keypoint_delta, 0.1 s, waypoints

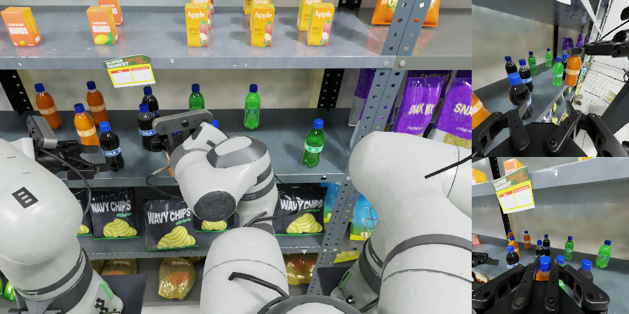R -150 488 693, -35 17 92, 94 0 35, 27. L -339 574 672, 75 38 54, 59 -1 -81, 88. Camera 690, 1 64 77, 100 -2 0

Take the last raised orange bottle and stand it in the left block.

R473495502525501510475500491 L550490503506500460530500485
